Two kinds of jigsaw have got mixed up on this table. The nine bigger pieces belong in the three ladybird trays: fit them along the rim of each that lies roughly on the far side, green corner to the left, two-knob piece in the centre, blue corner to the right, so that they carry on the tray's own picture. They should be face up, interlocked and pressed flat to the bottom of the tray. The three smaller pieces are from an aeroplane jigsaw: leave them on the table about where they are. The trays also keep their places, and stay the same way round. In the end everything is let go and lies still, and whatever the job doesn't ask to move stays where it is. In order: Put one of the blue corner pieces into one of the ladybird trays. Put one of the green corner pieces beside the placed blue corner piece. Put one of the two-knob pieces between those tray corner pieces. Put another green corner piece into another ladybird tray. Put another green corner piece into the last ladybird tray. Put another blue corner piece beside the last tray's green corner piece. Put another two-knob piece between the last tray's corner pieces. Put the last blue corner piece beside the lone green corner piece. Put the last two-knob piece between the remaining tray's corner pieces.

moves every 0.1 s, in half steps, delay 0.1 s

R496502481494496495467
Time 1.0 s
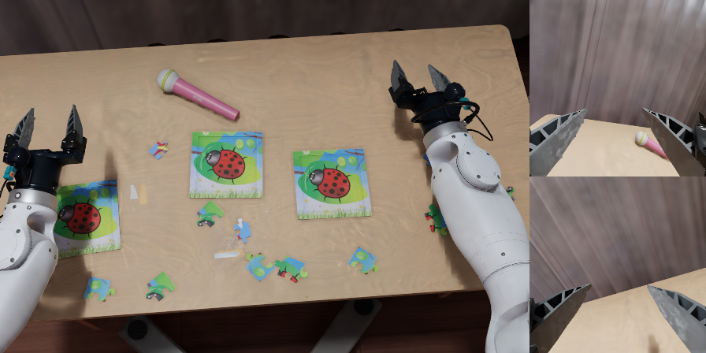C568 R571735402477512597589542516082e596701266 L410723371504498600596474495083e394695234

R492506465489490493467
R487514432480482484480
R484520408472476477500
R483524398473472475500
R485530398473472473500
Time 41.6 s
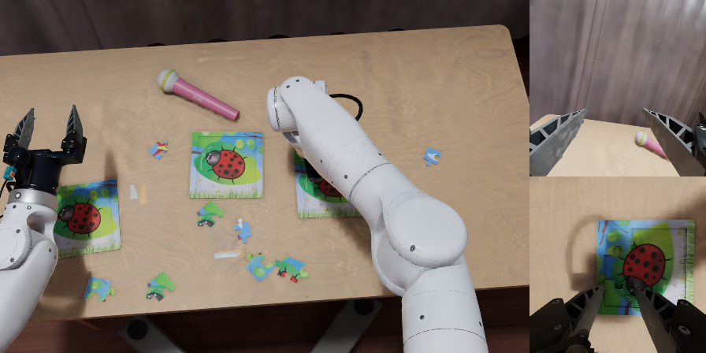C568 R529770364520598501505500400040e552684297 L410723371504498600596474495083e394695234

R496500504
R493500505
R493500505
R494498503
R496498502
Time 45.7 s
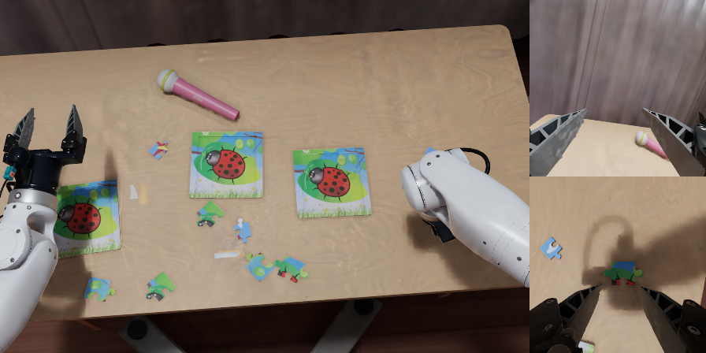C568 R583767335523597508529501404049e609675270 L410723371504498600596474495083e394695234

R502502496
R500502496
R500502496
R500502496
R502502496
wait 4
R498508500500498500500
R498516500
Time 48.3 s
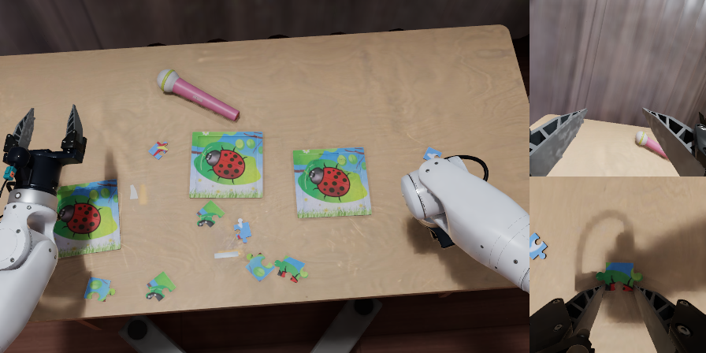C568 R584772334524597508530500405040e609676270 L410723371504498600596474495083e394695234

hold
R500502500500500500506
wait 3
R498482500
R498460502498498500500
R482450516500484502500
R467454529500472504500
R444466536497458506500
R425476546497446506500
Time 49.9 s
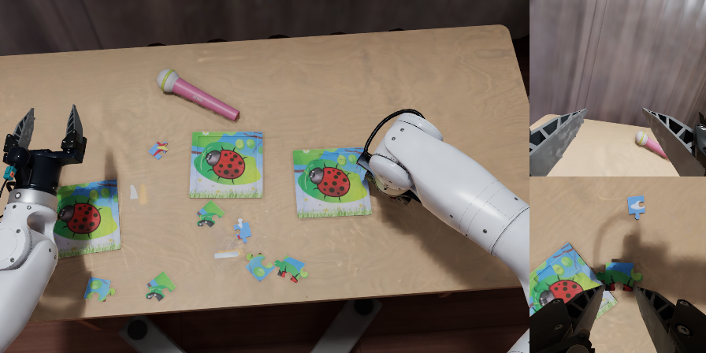C568 R558763348510599510587496451040e596676282 L410723371504498600596474495083e394695234

R416504549492440501500
R414512551492440499500
R416518551492442499500
R432516537494456499500
R451510527496470498500
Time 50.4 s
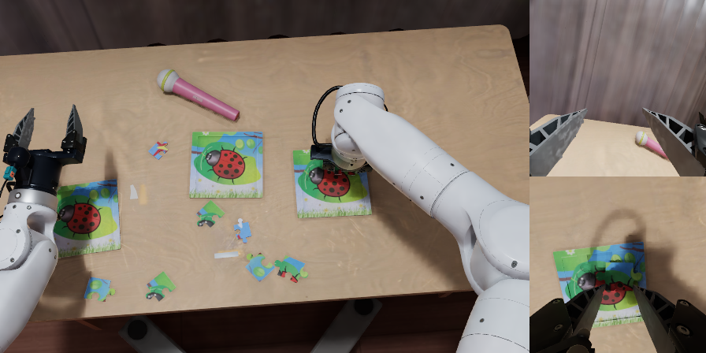C568 R538767359505600506600495500040e580678293 L410723371504498600596474495083e394695234

R476504516500484498500
R489498507
R500496502
R502496502
R504496502
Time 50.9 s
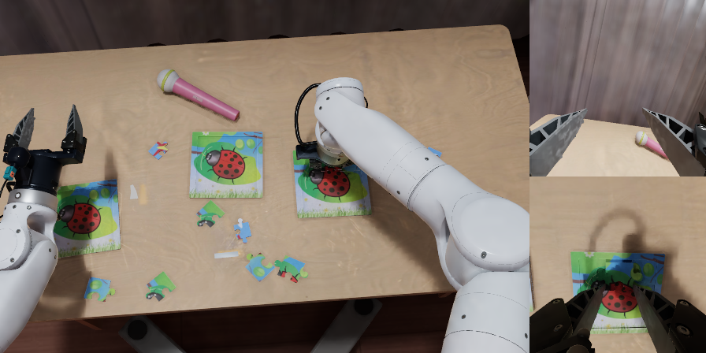C568 R535768361506600506600494508040e574679296 L410723371504498600596474495083e394695234

R504496504
R502496502
hold
hold
hold
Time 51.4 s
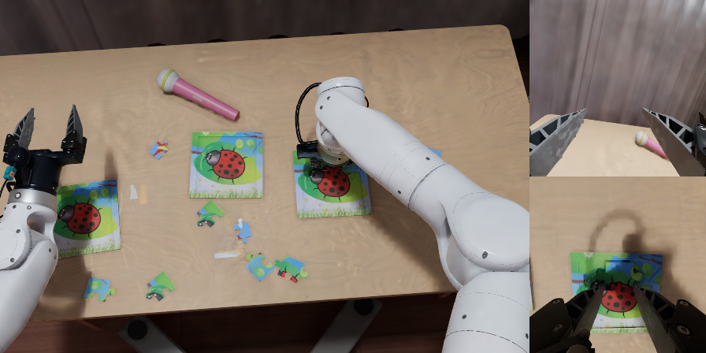C568 R535768361506600506600494507040e574679296 L410723371504498600596474495083e394695234

R500504500
R500510500500502500500
R500512498
R498512496
R498508498
R498506498e498492504
R498504498e500490504
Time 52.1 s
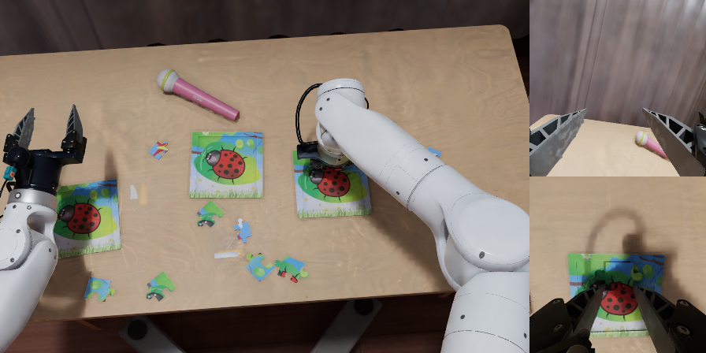C568 R535769361506600506600494506040e573679296 L410723371504498600596474495083e394695234

hold
hold
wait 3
R500502498
R500504496
R498504498
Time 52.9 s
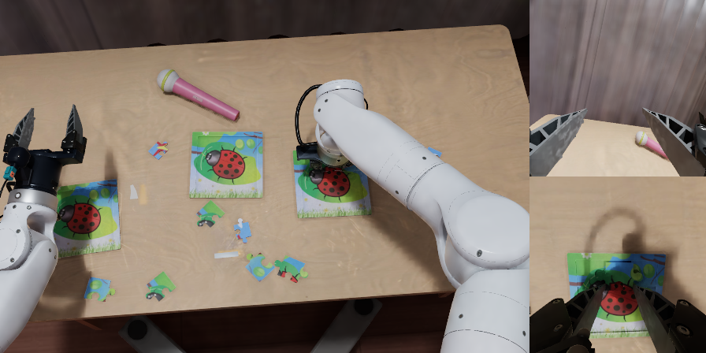C568 R535770361506600506600494506040e573678296 L410723371504498600596474495083e394695234

R498502500
R498502504
R496502504e491486507
R498502504e493484507
R500498504
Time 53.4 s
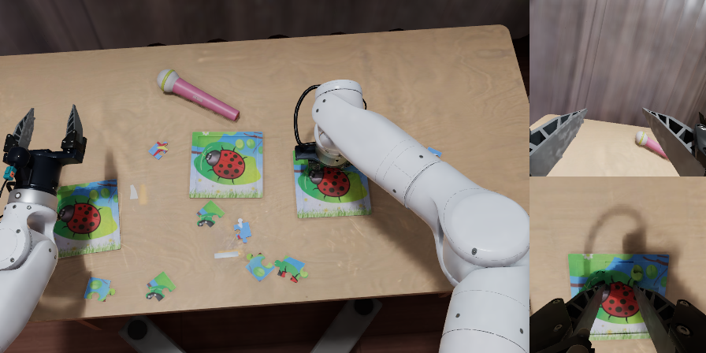C568 R534770361506600506600494506040e572677297 L410723371504498600596474495083e394695234

hold
hold
hold
hold
R500498502500500500514
R500500500500500500505
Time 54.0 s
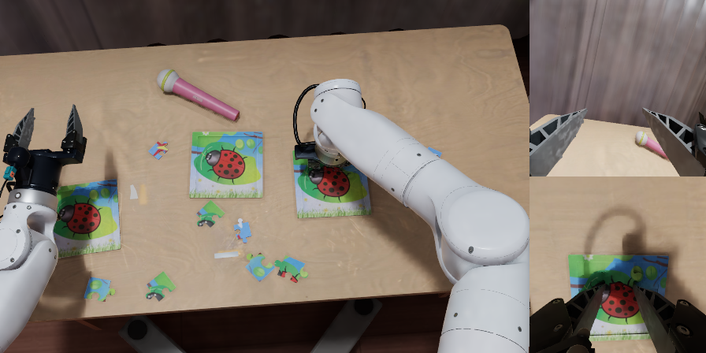C568 R534770362506600506600494506042e571676297 L410723371504498600596474495083e394695234

hold
hold
hold
hold
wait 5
R502482500500500500513
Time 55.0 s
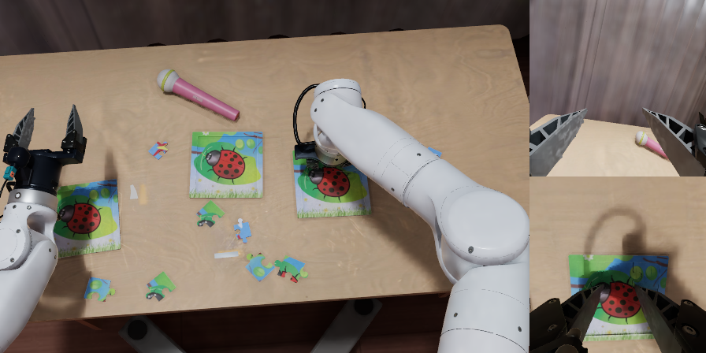C568 R534770362506600506600494507045e572676297 L410723371504498600596474495083e394695234

R504464500500500500513
R521452496502500500508
R537452490
R569456479
R589456473
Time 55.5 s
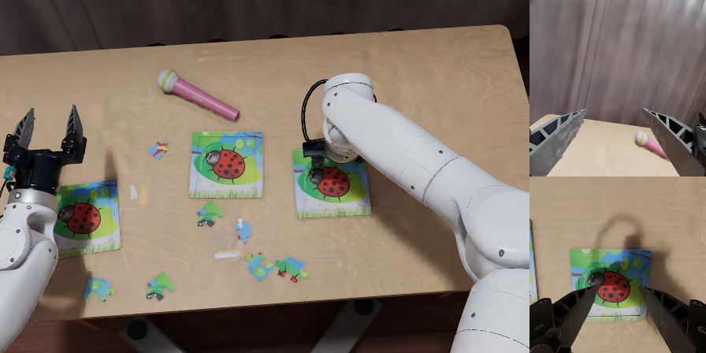C568 R539762359506600506600493507057e579671295 L410723371504498600596474495083e394695234

R600460468e585458457
R600464468e577458454
R600466468
R600470468
R598478466
